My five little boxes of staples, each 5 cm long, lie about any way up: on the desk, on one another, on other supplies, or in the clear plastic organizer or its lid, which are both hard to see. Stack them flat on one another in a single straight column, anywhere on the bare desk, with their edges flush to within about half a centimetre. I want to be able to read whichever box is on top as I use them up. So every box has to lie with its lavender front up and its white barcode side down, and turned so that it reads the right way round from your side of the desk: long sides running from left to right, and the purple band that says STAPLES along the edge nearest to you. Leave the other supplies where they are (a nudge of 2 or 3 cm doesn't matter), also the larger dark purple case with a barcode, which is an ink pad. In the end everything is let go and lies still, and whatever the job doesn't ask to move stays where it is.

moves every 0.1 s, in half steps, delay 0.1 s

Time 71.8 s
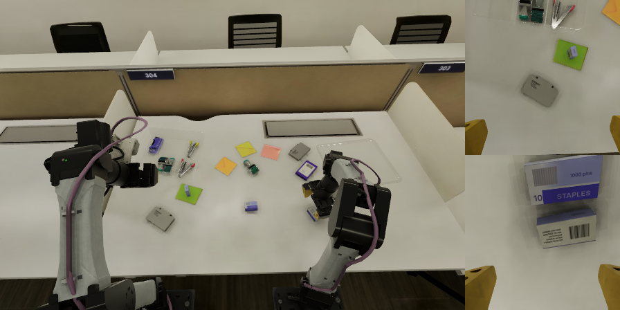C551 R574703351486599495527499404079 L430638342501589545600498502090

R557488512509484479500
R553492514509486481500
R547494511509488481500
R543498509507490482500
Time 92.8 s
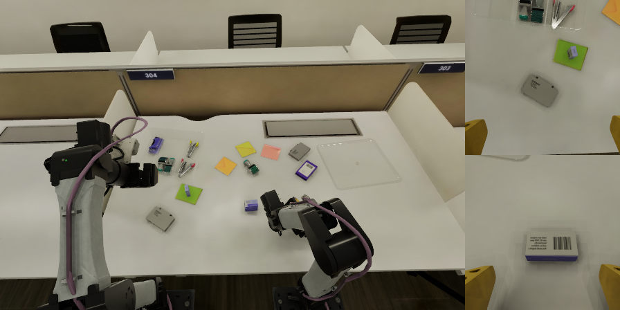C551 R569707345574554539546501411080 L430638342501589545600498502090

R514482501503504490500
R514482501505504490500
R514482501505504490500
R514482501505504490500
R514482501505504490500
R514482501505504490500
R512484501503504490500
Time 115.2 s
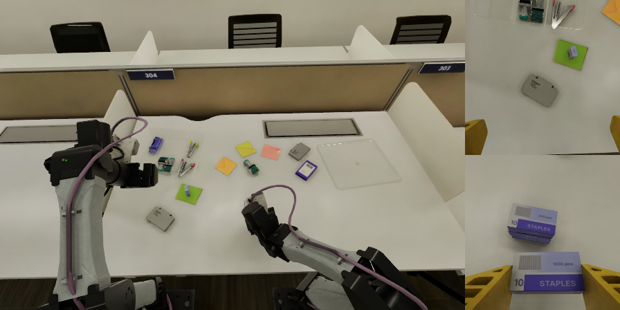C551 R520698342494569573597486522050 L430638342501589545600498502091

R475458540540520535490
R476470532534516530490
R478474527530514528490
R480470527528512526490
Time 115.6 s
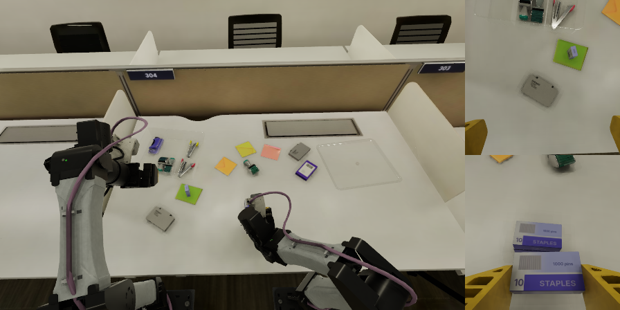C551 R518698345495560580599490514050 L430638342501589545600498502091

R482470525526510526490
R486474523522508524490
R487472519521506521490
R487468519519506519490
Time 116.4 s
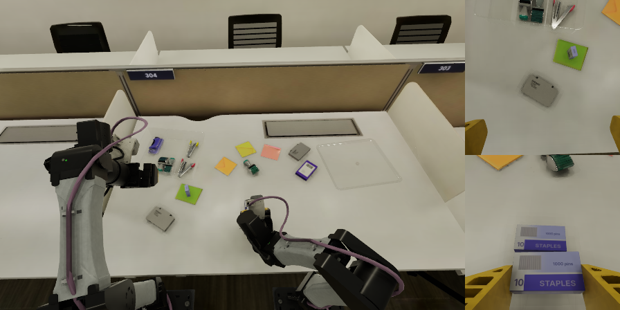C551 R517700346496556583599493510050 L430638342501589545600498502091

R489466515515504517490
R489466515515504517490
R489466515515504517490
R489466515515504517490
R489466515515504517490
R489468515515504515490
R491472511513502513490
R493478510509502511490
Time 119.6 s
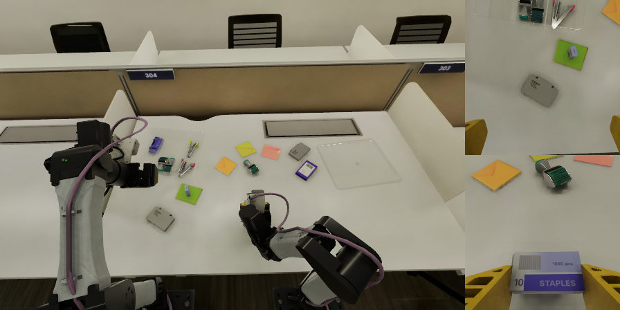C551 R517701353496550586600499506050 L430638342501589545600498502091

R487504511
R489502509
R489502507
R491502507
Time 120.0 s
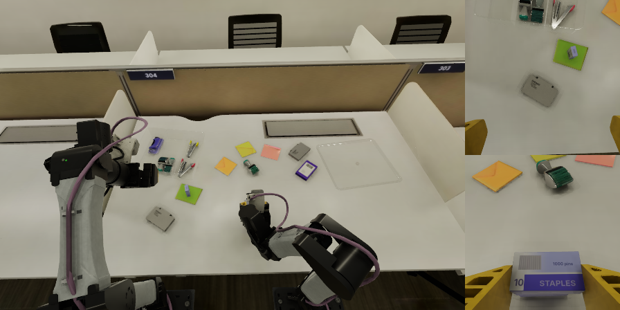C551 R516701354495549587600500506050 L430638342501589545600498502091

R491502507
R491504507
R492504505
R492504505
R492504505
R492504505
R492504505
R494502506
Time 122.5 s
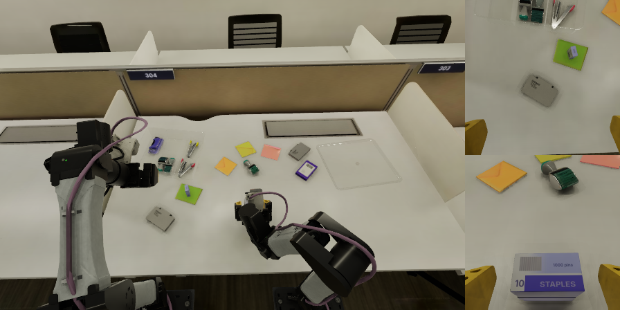C551 R515701355493549587600500508079 L430638342501589545600498502091

hold
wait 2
R502484498
R502468498
R494450500498494500500
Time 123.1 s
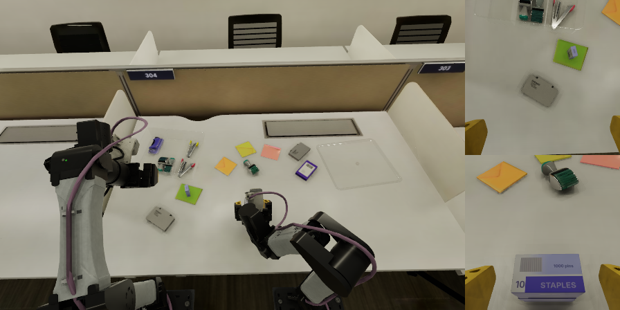C551 R515700355493549587600499508080 L430638342501589545600498502091

R486438501498488500500
R470462504496472498500
R458490505494458494500
R448510504495448492500
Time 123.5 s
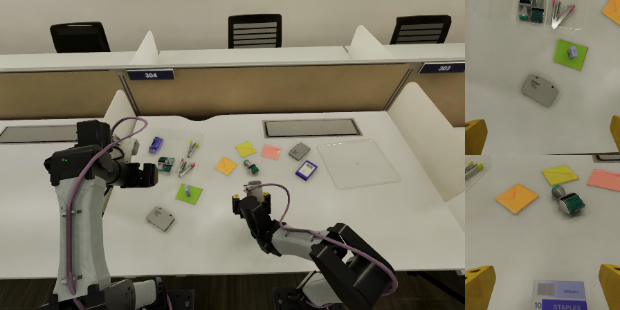C551 R512691357486547587599502515080 L430638342501589545600498502091

R435510508496442494500
R425500511500438498500
R421490515502436500500
R419488513504436502490
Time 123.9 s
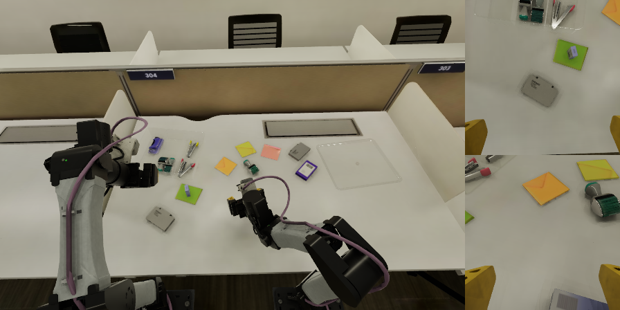C551 R505694360467551579592499538080 L430638342501589545600498502091

R419488511504436502490
R419492507504434502480
R422492503502434500486
R424494501502434500480
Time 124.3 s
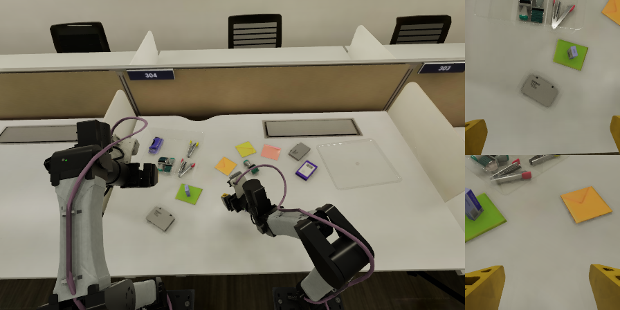C551 R495693364446550568578499562061 L430638342501589545600498502091

R426498497500434500487
R430506493498434498487
R433512489496434498494
R435512488494434498500
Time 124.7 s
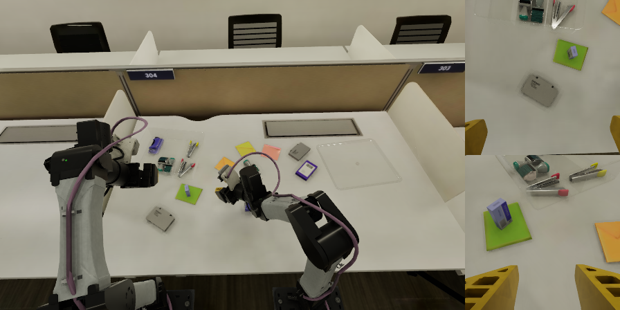C551 R485691368429548551557497582042 L430638342501589545600498502091

R437512486494434498500
R439512484492434497500
R441514480490436495500
R443518478490436495500
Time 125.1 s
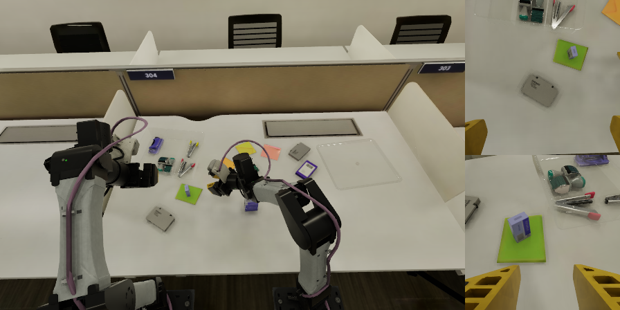C551 R474690372417548529531495595040 L430638342501589545600498502091

R446520474488436495500
R452522471486438495500
R460524465484444495500
R471524462484452495500
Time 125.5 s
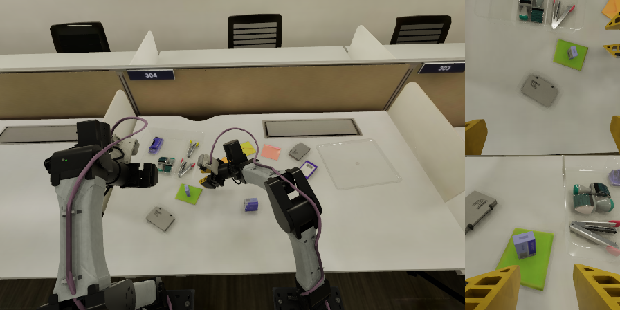C551 R465689376413549507504492600040 L430638342501589545600498502091

R485522457482464495500
R487524455482470497500
R487524457482474497500
R482522463482474497500
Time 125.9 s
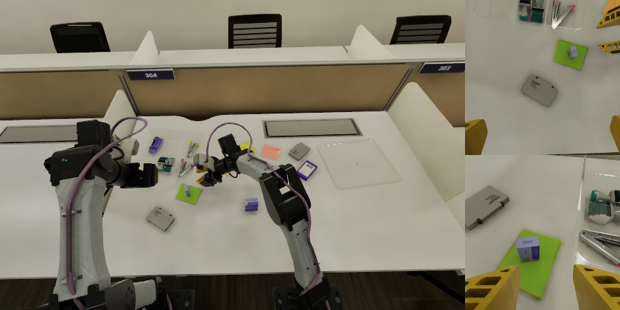C551 R462691377414550494489493599040 L430638342501589545600498502091

R482522467484474497500
R486518463484478499500
R493522461482484499500
R497526460482488499500
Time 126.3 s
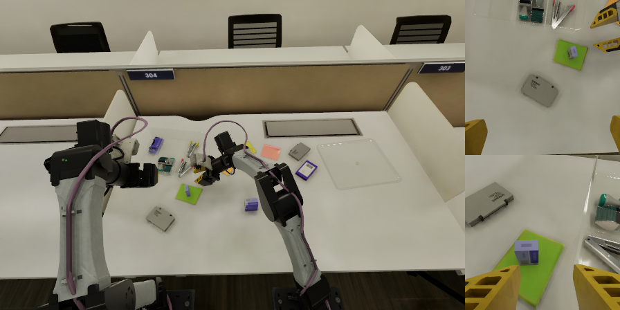C551 R460692377415551487481493598040 L430638342501589545600498502091

R494522466484490499500
R494516468486492499500
R494510470486492501500
R494508472486494501500
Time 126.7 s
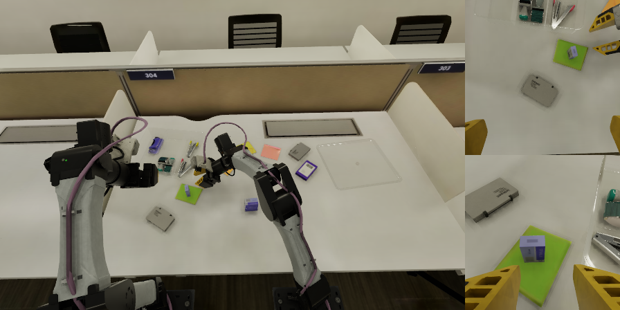C551 R460694376416552485479494598040 L430638342501589545600498502091

R494506472486494501500
R494508472486494501500
R494508472486494501500
R494508472486494501500
R494508472486494501500
R494508472486494501500
R496508474486494499500
R497510480488496499500
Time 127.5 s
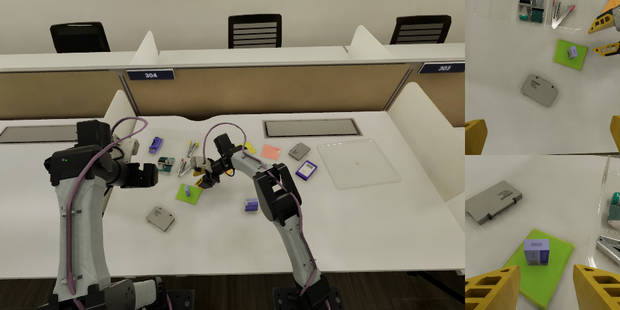C551 R459694374416551482477496597040 L430638342501589545600498502091

R501508488492498497500
hold
hold
hold
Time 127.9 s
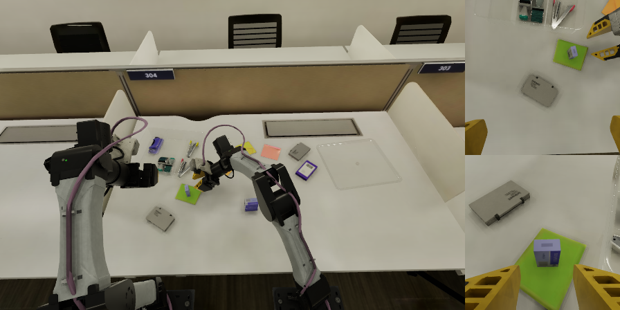C551 R459695372416551479476500597040 L430638342501589545600498502091

hold
hold
hold
hold
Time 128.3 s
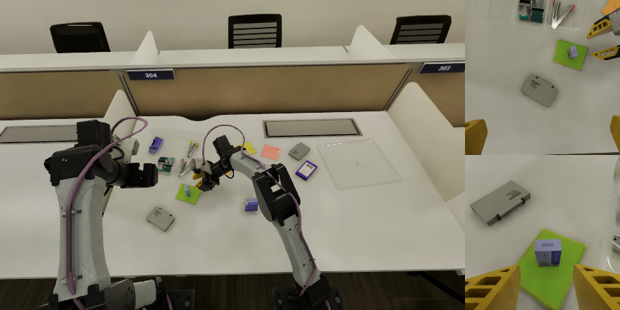C551 R459695372416551479476501597040 L430638342501589545600498502091

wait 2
R482506497
R466514492
R455526489
R455532491
R466534500
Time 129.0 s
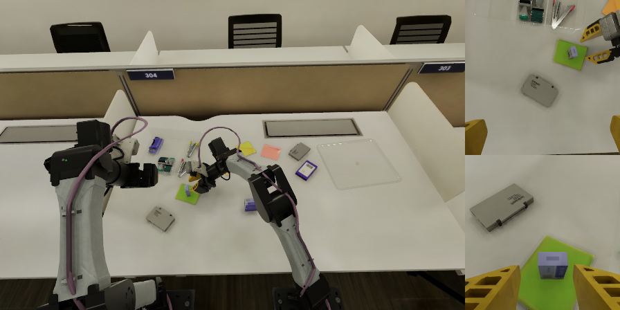C551 R454697370417550477473500596040 L430638342501589545600498502091

R481524509
R495524514502506498500
R501528514500506498500
R503532510500506496500
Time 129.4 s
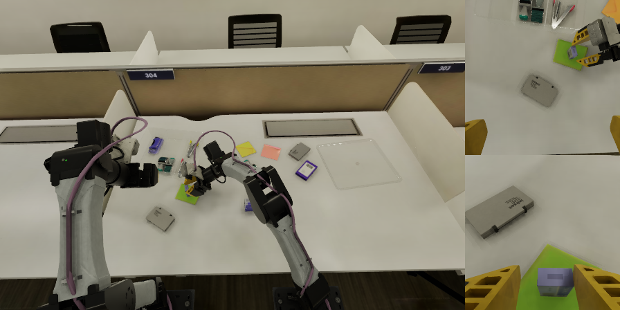C551 R450700369416549476473500596040 L430638342501589545600498502091

R503536508500506496500
R503528508500506496500
R505528508500506496500
R506534506498506496500
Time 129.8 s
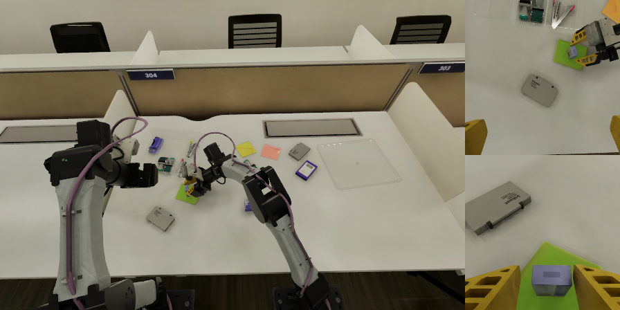C551 R450702369416548477473499596040 L430638342501589545600498502091

R506534504498506494500
R508530503496506494500
R508522503498506494500
R508518505498506494500
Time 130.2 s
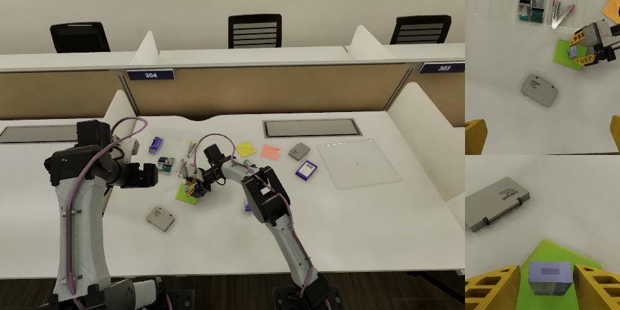C551 R450704370416548477473499596040 L430638342501589545600498502091

R508518503498506494500
R508518505498506494500
R508518505498506494500
R508518505498506494500
R508518505498506494500
R508518505498506494500
R506516504498506496500
R506512504
R504506504
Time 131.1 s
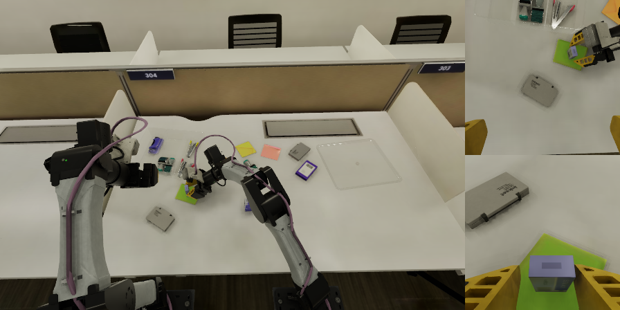C551 R450706370416550477474500597040 L430638342501589545600498502091

R502502504
R502500504
R502500504
R504500502
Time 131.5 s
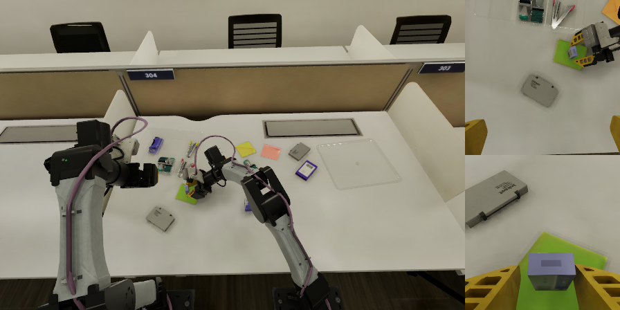C551 R450707370416550478475500597040 L430638342501589545600498502091

R502500502
hold
R502498504
R502498504
R502498504
R502498504
R502498504
R502498504
R502498504
R502498504500500498460
R502498502500500500460
R500498502500500500474
R500498502500500500474
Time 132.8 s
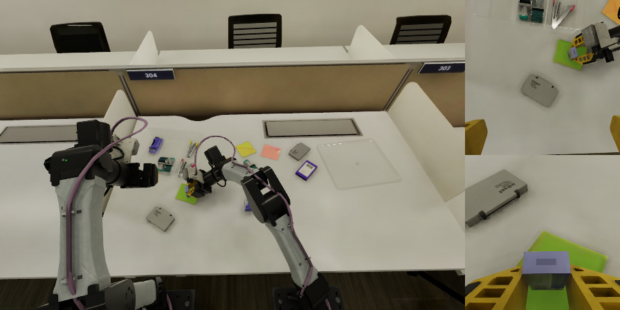C551 R451707370416550478475500597027 L430638342501589545600498502091

R500498500500500500474
R500480502
R502462502
R510430503492506495490
R516400505484514493490
R522388507477522488490
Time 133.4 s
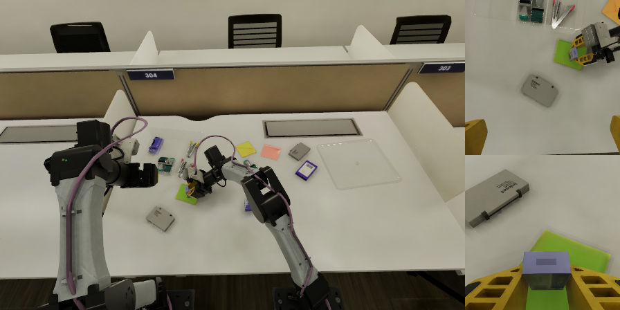C551 R451706369417551477476505597027 L430638342501589545600498502091

R529378512473528488490
R533396516471532488490
R537424515467534488490
R537448511465534486490
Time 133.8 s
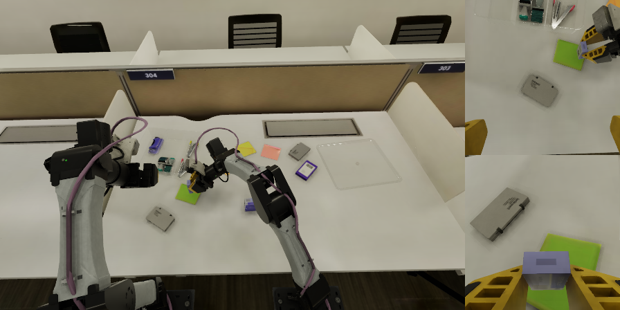C551 R455697370419554480490521597027 L430638342501589545600498502091

R538460505463536485490
R538462501463536485490
R538458501463536485490
R536452504465536488490
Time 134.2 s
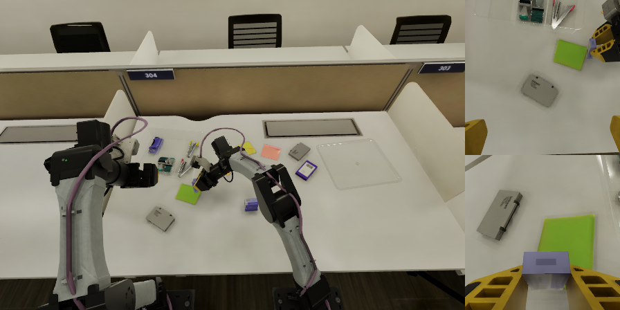C551 R461697371421558482509541591027 L430638342501589545600498502091

R538452505467538488490
R540456501467538488490
R540458501467538488490
R538458501467538488490
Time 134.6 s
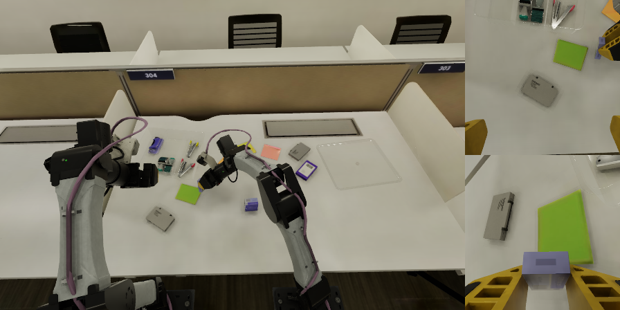C551 R466696371423562485529556578027 L430638342501589545600498502091

R538458501467538488490
R538458499467538488490
R540458499467540488490
R540460497469540488490
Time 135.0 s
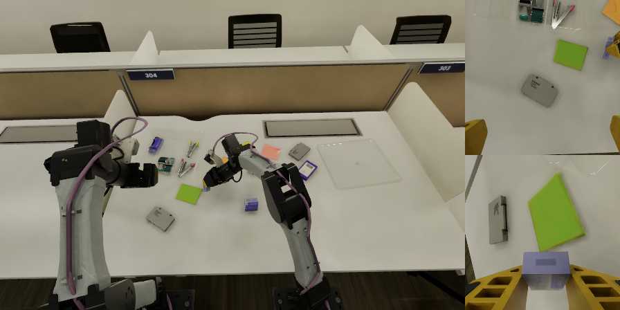C551 R472696371425565487547566559027 L430638342501589545600498502091

R540460495469540488490
R540460495469540488490
R540462497469540490490
R540462495471540490490
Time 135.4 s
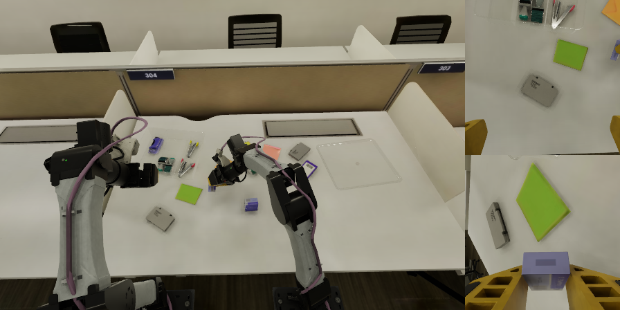C551 R477695371428569489562570535027 L430638342501589545600498502091

R541464493471542490490
R541464491471542490490
R539462493471542490490
R539462493471542490490
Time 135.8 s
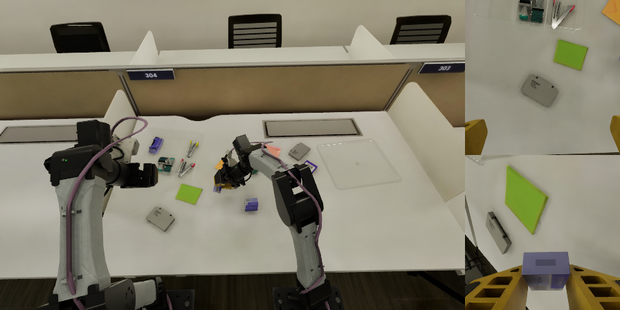C551 R483695369431572490571570508027 L430638342501589545600498502091

R541464493471542488490
R541466489471542488490
R541468487471544488490
R541468485471544490490
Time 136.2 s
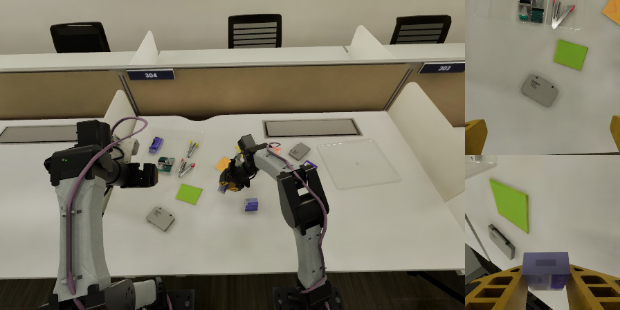C551 R489695368434575492575564482027 L430638342501589545600498502091

R543468485471544490490
R541468487473544490490
R541470485473544488490
R541470483473544488490
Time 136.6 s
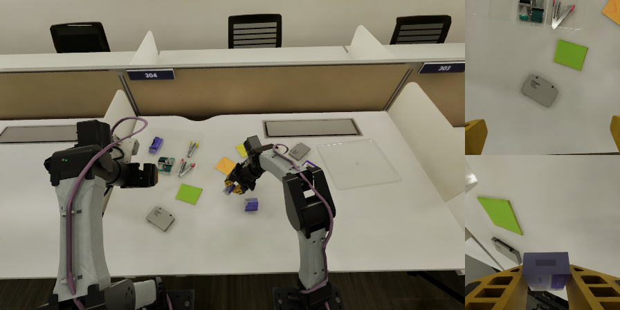C551 R495695367437577493571554456027 L430638342501589545600498502091

R541470483473544488490
R541472481473546488490
R541472481473546488490
R542474479473546488490
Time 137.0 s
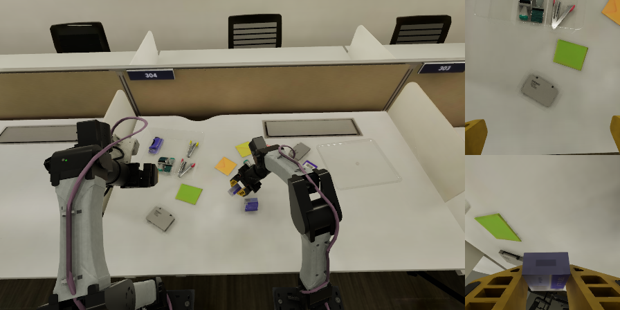C551 R500694365440580494562542433027 L430638342501589545600498502091

R542474479473546488490
R542476477473546488490
R542476475473546488490
R542476473473546488490
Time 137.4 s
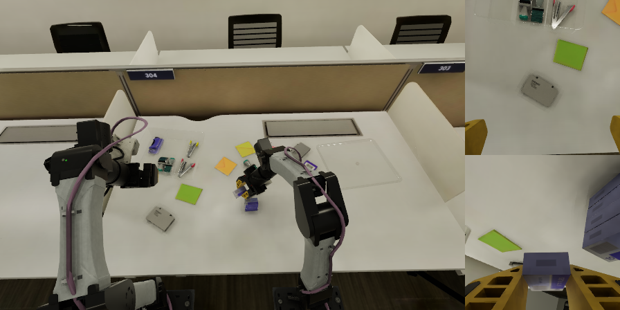C551 R505694362444582495547527416027 L430638342501589545600498502091

R542476473473546488490
R540476473475544488490
R536478474477540488490
R532478476481534489490
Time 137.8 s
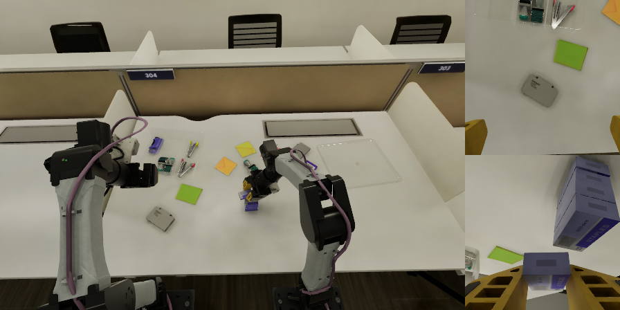C551 R511693359447584495528512405027 L430638342501589545600498502091

R528482478485530491490
R523486480489526491490
R523488480488524493490
R517490487494516494490
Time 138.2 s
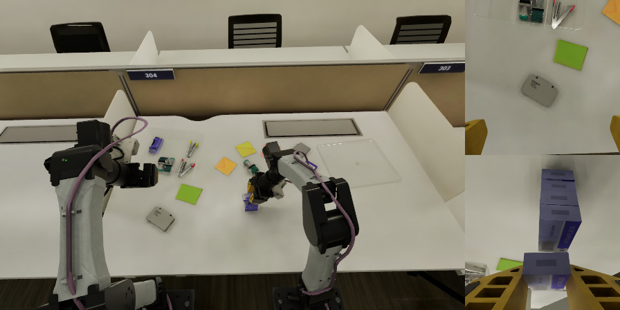C551 R514694357449586494515502401027 L430638342501589545600498502091

R515490491498510496490
R511488493502506496490
R508484497
R508480499
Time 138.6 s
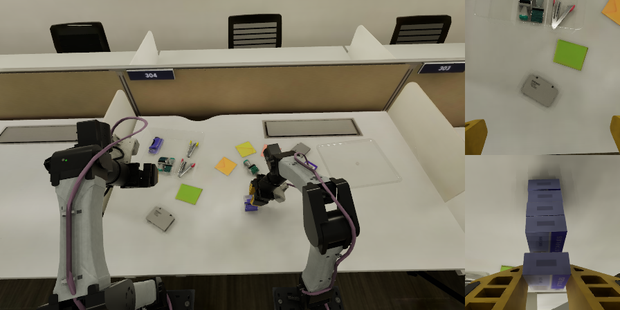C551 R515696355450587493510498400027 L430638342501589545600498502091

R506478498
R506478498
R506478498
R506478498
R506478496
R506478496
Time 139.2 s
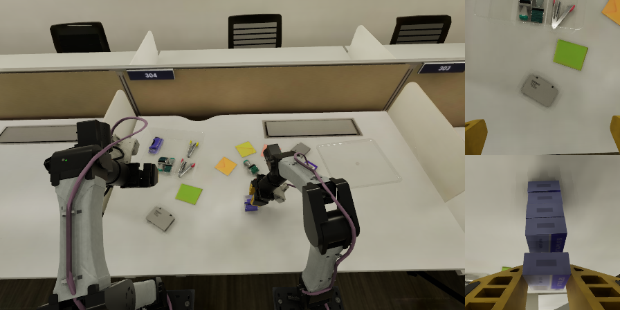C551 R515696356451587494509498400028 L430638342501589545600498502091

R506482496
R506488496
R506490494
R506490494
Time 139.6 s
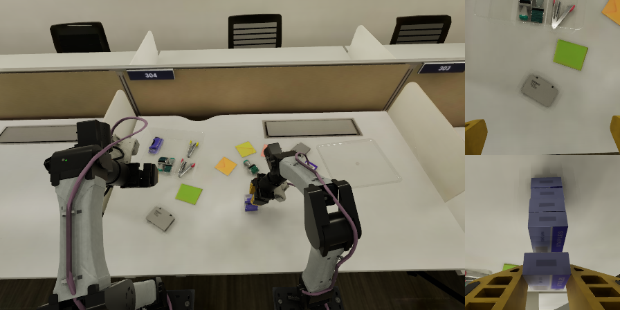C551 R515694356451587495509500400028 L430638342501589545600498502091

R506490494
R506490494
R506490496
R504490496
R502494496
R502496496
R502496496
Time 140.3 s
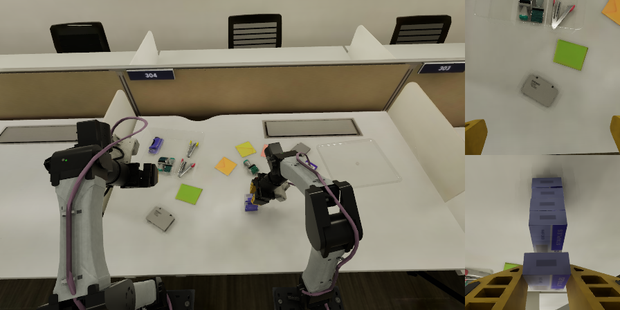C551 R516693356451587496508500400028 L430638342501589545600498502091

R502496496
R502496496
R502496496
R500496496
R500496498
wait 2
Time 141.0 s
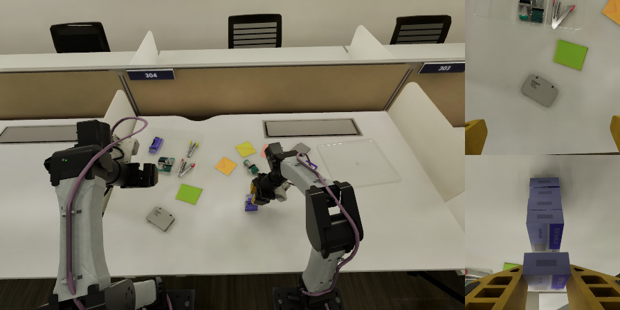C551 R516693355451587496508500400028 L430638342501589545600498502091

hold
R500506500
R500510502
R500518502
R500522504
R500524506
R499522508500502502490
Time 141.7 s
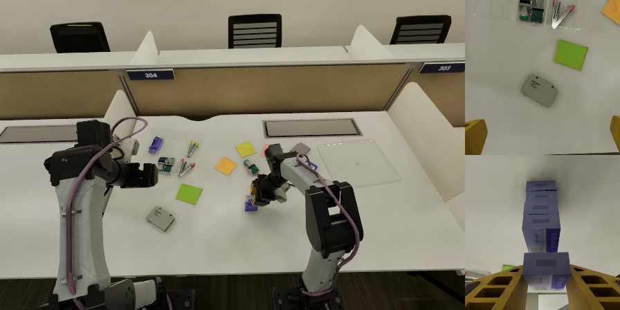C551 R516694355451587496508500400028 L430638342501589545600498502091

R497524508
R498528506
R498526504
R498522504
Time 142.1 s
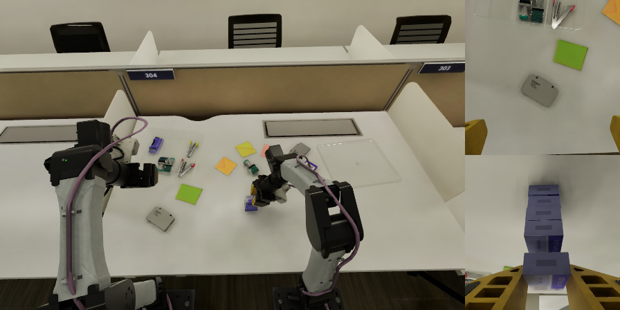C551 R516695355451587497508501400028 L430638342501589545600498502091

R498520506
R498518504
R498518504
R498518502
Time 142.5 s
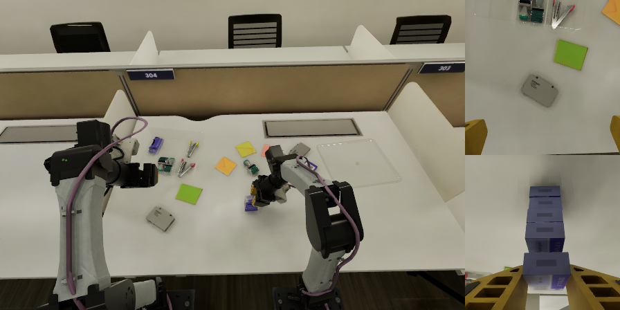C551 R516696355451587497508502400028 L430638342501589545600498502091

R498520502
R498518502
R496518502
R498520502
R498520502
R498520502
R498518502
R498518502
R498518500
R498514500
R498514502
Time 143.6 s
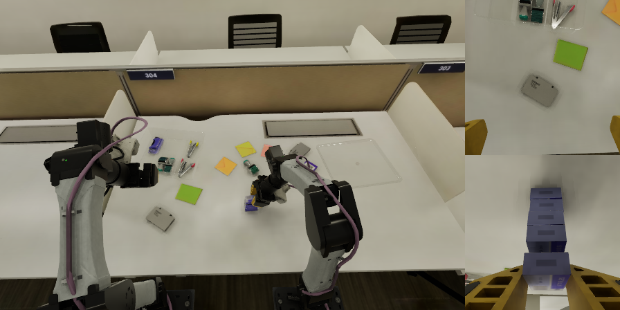C551 R516696355451587497508501400028 L430638342501589545600498502091

R498512502
R498512502
R498512502
R496512502
R498512502
R498510502
R496506502
R496506502
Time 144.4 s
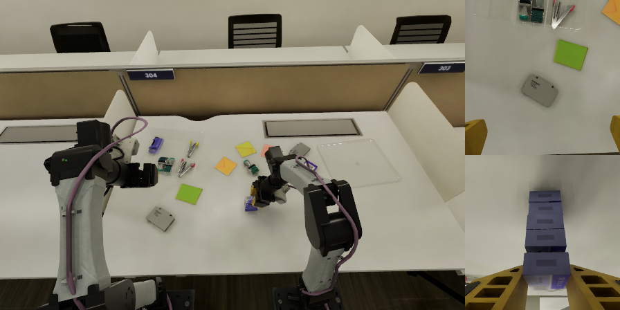C551 R516697356451587497508501400028 L430638342501589545600498502091

R496508502
R498508500
R498508500500500502532
R498510500498500500532
R498508500498500500527
R496506500
R496506500
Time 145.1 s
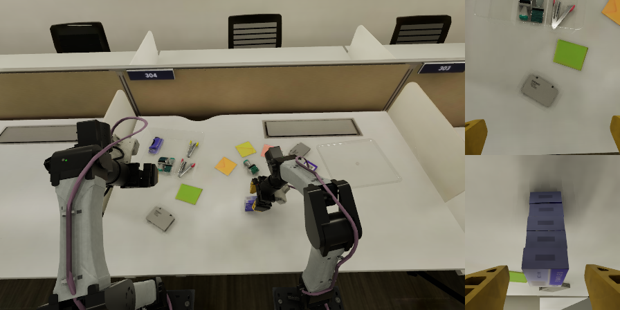C551 R516698355451587497508501400058 L430638342501589545600498502091

R496506500
R498506502
R498494502
R498482500
R498452500
R498424502
R498420502
R498430498
